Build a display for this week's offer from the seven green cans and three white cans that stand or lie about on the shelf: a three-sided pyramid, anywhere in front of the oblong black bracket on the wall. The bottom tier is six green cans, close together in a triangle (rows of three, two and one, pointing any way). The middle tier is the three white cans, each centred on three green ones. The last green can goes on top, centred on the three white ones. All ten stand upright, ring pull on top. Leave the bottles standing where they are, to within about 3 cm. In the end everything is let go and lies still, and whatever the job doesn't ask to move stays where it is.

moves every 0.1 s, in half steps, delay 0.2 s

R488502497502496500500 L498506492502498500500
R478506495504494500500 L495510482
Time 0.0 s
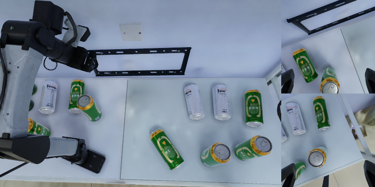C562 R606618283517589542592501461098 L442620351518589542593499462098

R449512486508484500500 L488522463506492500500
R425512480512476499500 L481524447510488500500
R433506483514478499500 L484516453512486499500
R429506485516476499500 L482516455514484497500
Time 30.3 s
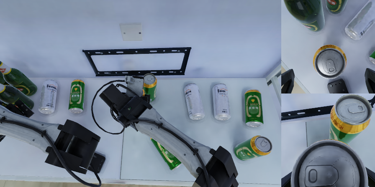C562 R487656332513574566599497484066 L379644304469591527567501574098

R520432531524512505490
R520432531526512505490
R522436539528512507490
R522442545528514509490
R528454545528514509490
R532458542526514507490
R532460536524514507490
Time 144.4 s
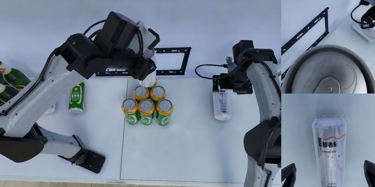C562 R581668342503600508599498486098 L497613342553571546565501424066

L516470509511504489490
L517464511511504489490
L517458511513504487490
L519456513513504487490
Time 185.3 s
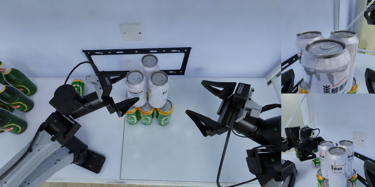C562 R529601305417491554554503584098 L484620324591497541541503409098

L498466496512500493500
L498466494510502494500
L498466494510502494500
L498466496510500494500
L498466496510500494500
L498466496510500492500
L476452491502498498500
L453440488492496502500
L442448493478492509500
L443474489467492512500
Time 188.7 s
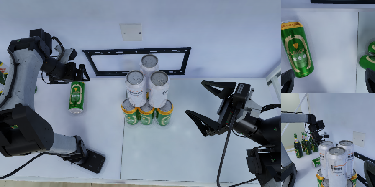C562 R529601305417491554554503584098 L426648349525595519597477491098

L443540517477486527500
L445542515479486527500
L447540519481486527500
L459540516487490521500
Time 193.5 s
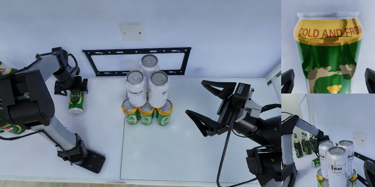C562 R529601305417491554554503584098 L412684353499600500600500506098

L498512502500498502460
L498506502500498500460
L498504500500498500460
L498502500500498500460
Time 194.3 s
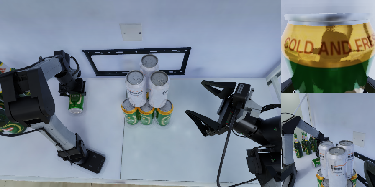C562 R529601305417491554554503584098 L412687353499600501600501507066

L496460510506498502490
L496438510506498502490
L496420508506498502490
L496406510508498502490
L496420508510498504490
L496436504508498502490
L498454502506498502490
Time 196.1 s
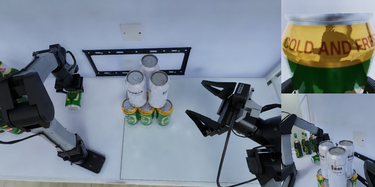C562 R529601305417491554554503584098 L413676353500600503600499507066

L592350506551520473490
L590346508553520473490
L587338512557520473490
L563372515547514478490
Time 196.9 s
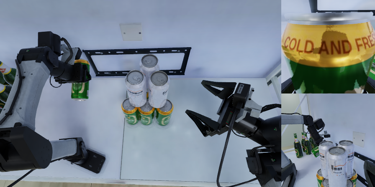C562 R529601305417491554554503584098 L432646351520591536598483489066

L563346513559516479490
L569342509559518479490
L557362513553516481490
L563340511561518481490
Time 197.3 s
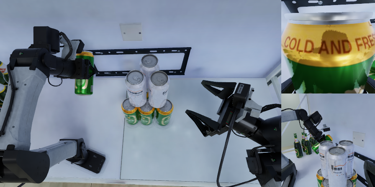C562 R529601305417491554554503584098 L440633350528583547595480478066

L564324507569518479490
L555344511563516481490
L556322507571516479490
L539350512561510481490
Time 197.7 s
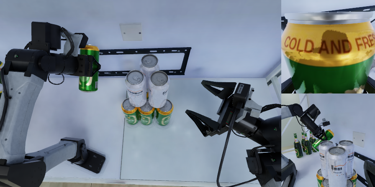C562 R529601305417491554554503584098 L449622348536576554592479468066

L551326510569512481490
L539344512561510481490
L529358513557508481490
L534334508565508479490
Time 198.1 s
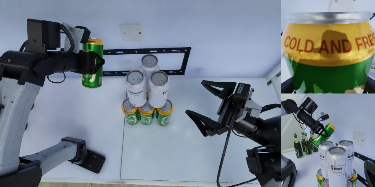C562 R529601305417491554554503584098 L454613347542568560590480460066

L530348507561506481490
L526354507559506481490
L534326502569508477490
L526338503563506477490
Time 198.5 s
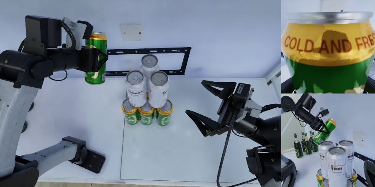C562 R529601305417491554554503584098 L458607347545563564588482456066

L524344503561506477490
L532318496569506473490
L526330497565504475490
L522338497561506473490
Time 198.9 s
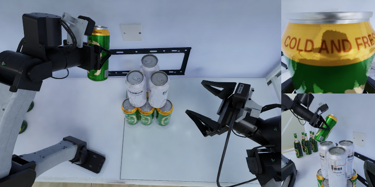C562 R529601305417491554554503584098 L461602347547557567586485452066

L508354502555502473490
L522326493565504471490
L522328491563504471490
L518330493563504471490
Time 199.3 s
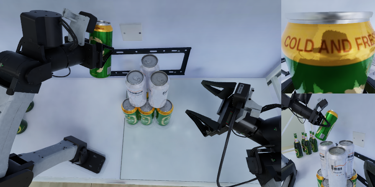C562 R529601305417491554554503584098 L464598346550552569585487449066

L504346498557500471490
L519320487564502467490
L519326485562504467490
L517328485560504465490
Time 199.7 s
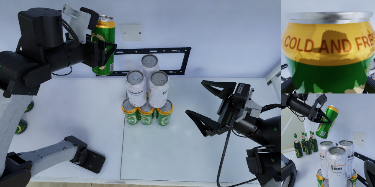C562 R529601305417491554554503584098 L467593346552547572584490446066

L502342494554500465490
L494354494550498468490
L515318479562502463490
L517318479562504463490
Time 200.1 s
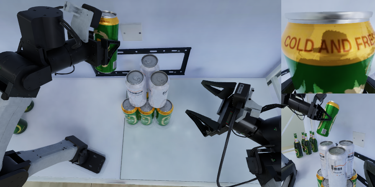C562 R529601305417491554554503584098 L470589345554542573582492444066

L511322479560504463490
L498336490554500463490
L490352492548498466490
L515324475558502457490
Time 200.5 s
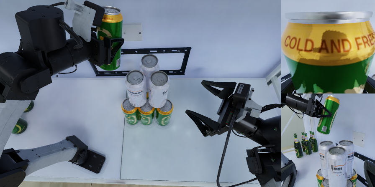C562 R529601305417491554554503584098 L474584343557536574580494441066

L517326475558502457490
L511328477556502457490
L491342486548498460490
L480352493544494462490
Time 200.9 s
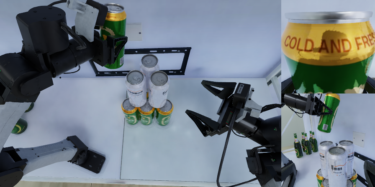C562 R529601305417491554554503584098 L477581342559531574579496439066

L483356489544496462490
L485356487542498462490
L485356487542498462490
L511324471554502453490
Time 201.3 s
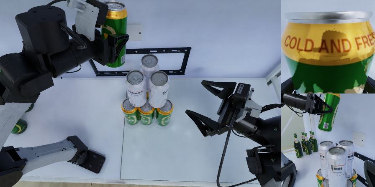C562 R529601305417491554554503584098 L478580342559529575580497439066

L511324471554502453490
L505326474552502453490
L485338483548498456490
L473346487544494458490
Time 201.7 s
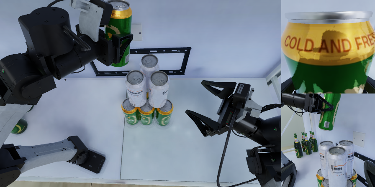C562 R529601305417491554554503584098 L482578340561526575578498437066

L475350485542496458490
L477352483542498460490
L477352481542498460490
L479354481542498460490
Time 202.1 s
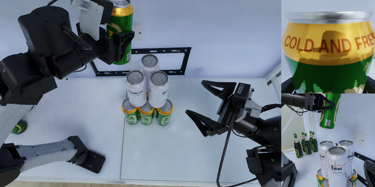C562 R529601305417491554554503584098 L482577341560523576579498438066

L479354481540500460490
L479354481540500460490
L479354481540500460490
L481354479540500460490
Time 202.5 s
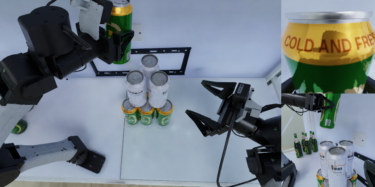C562 R529601305417491554554503584098 L481576341560523577579498439066

L481354479540500460490
L500500500500500500490
L500500500
L500492498
L500456496513502487490
L498418494523500475490
L502390490532502466490
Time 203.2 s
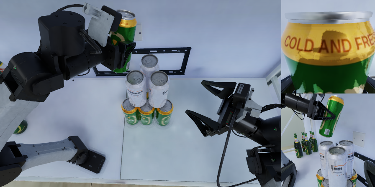C562 R529601305417491554554503584098 L482588342556538574579501439066

L507380488536502464490
L519356479546504456490
L515356483546502456490
L519332479553502447490
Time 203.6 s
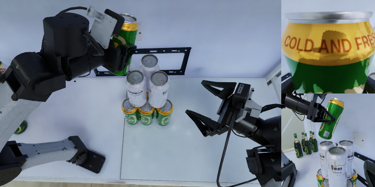C562 R529601305417491554554503584098 L483589341556540573579502438066

L505338486550498450490
L494346490546496452490
L503336480549498446490
L499344480546498450490
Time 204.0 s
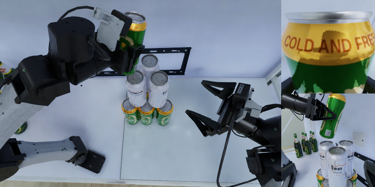C562 R529601305417491554554503584098 L488585338560532573576503436066

L495350480542500450490
L481356489538498452490
L493342480546498448490
L493346478544498450490
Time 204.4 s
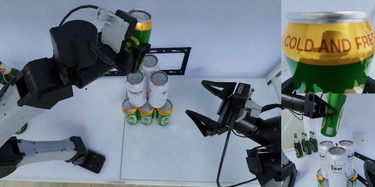C562 R529601305417491554554503584098 L492582337563525574575505434066

L487350479540498450490
L475356485534498450490
L483358485538496448490
L495358476541500446490
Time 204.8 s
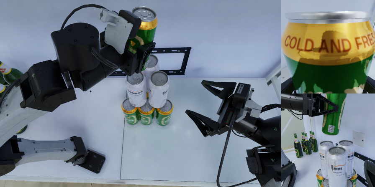C562 R529601305417491554554503584098 L495579336564519574574507433066

L499366474543500446490
L497368472541502446490
L481374479535498446490
L469374483531496446490
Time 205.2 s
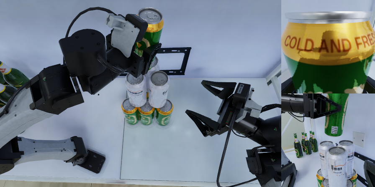C562 R529601305417491554554503584098 L499580335566514574574509433066

L463374484529496447490
L461372484528496449490
L461368482528498449490
L463368482526500449490
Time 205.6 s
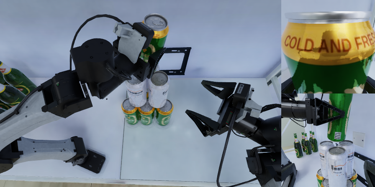C562 R529601305417491554554503584098 L502584335566511575574511433066

L465374482526500449490
L465378482526500451490
L465376482526500451490
L465370480526500451490
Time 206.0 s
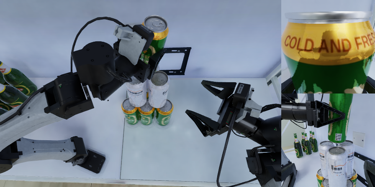C562 R529601305417491554554503584098 L502585335565510575574511434066

L463364480526500451490
L463360480526500449490
L461360480526500451490
L461362480524500451490
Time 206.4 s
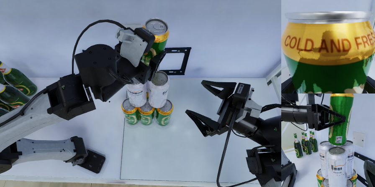C562 R529601305417491554554503584098 L502587335565510575574511434066

L461364480524500451490
L461364480524500451490
L463364480524500451490
L459356478525500447490
L459356478525500447490
L459356478525500447490
L459360480524500449490
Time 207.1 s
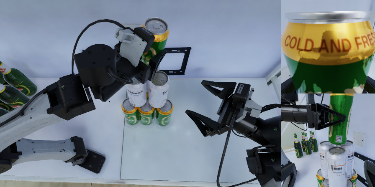C562 R529601305417491554554503584098 L502586335565509575574511434066

L457356478525500445490
L457358478525500447490
L457358478525500447490
L457360478523500447490
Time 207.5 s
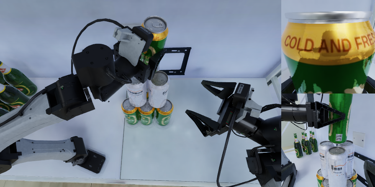C562 R529601305417491554554503584098 L502585335566507575574510434066

L459362478524500449490
L453358476523500445490
L453358476523500445490
L453360476523500445490
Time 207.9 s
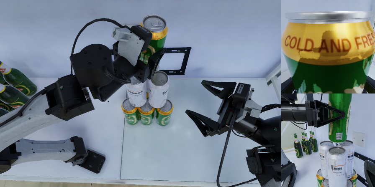C562 R529601305417491554554503584098 L502584335566506575575510434066

L455362478523500447490
L451358476523500443490
L451360476521500443490
L453360476521500445490
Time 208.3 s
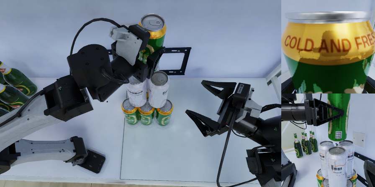C562 R529601305417491554554503584098 L501583335566504575575509434066

L453362476521500445490
L455364478521500447490
L449360474521500443490
L449362474521500443490
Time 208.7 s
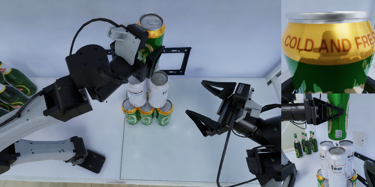C562 R529601305417491554554503584098 L501582335565503576575507435066

L451362474521500445490
L453364474521500447490
L449362472521502443490
L449364474521502443490
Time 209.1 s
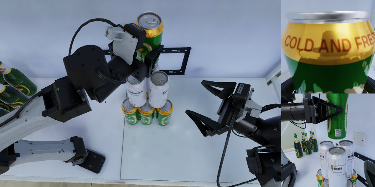C562 R529601305417491554554503584098 L500581335565502576576506435066

L449364474521502445490
L453364474521502447490
L453366472521502447490
L449366472521502445490
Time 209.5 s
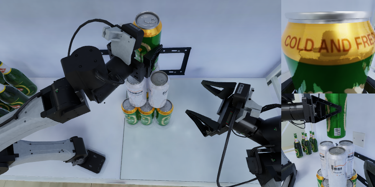C562 R529601305417491554554503584098 L499581334565500576576504435066

L449366474521500445490
L449366474521500445490
L451366476521500447490
L453370476522502449490
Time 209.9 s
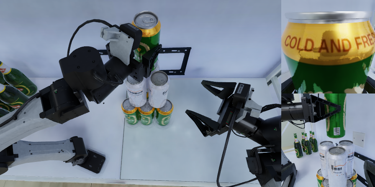C562 R529601305417491554554503584098 L499580334565499576576503435066

L455372474522502449490
L455372474522502449490
L455372474522502449490
L453370474522502449490
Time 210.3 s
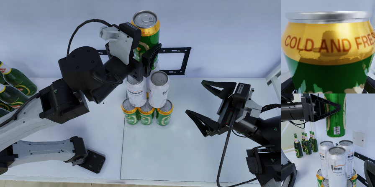C562 R529601305417491554554503584098 L499580334564499577577502436066

L453370474522502449490
L457376476520502451490
L465386480520502455490
L469396481518502459490
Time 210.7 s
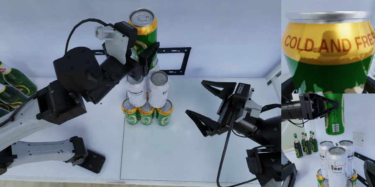C562 R529601305417491554554503584098 L497577333564495576577500436066

L471398481518502459490
L471398483518502461490
L475410483516502461490
L481422485516502463490
L485438487516502465490
L489450489514502467490
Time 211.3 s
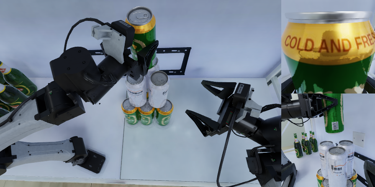C562 R529601305417491554554503584098 L497577333564494576577500436066

L487446489514502467490
L485436487514504465490
L481420485516502461490
L481412485518502459490
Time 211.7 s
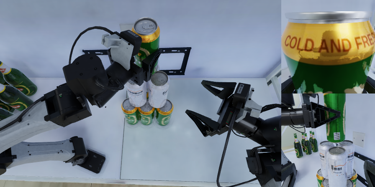C562 R529601305417491554554503584098 L499585334565499576576502435066

L479412485518502459490
L477414485518502459490
L483442489513502471490
L494472494507502486490
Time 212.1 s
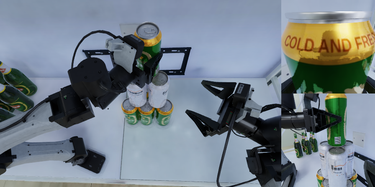C562 R529601305417491554554503584098 L500588334565498576576502435066

L496474494505502488490
L496472494505502488533
L496472494505502488533
L496472494505502488528
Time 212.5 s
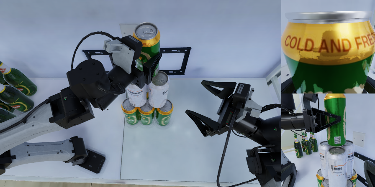C562 R529601305417491554554503584098 L499587334565497576576501435068

L498480496504502490500
L500486498504502494500
L500488498504500494500
L502490496502502494500
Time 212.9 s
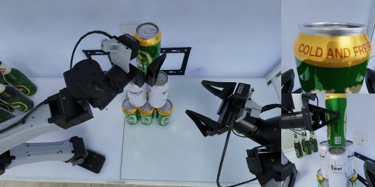C562 R529601305417491554554503584098 L499585333565494576576499435098

L498482492
L493476488
L481454473500502498500
L470434459500500502500
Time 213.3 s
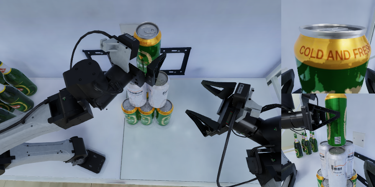C562 R529601305417491554554503584098 L499585333565493576576499435098

L453414448498500504500
L443414447496496510500
L444436457497494516500
L452462468495494520500
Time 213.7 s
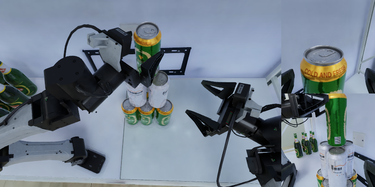C562 R529601305417491554554503584098 L495573326567492574574497433098

L467492486497492522500
L480506493497494520500
L492514498499496516500
L498512500501498512500
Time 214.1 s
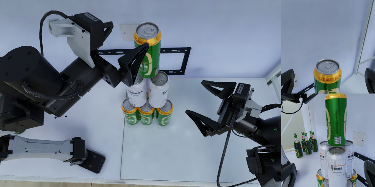C562 R529601305417491554554503584098 L487562320566494575575498434098

L502508500500498508500
L504504500502500506500
L506502500
L504500500
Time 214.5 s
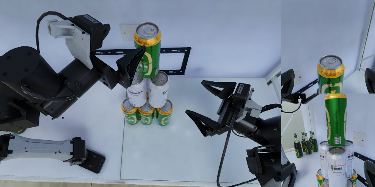C562 R529601305417491554554503584098 L486563320565497576576500435098

L506500500
L506500498
L506500498
L506500500
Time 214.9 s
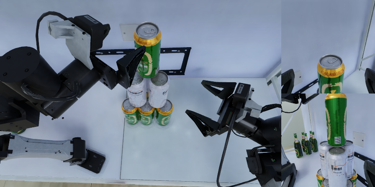C562 R529601305417491554554503584098 L486563320565497576576500435098

L506500500
L506500500
L506500498
L506500500
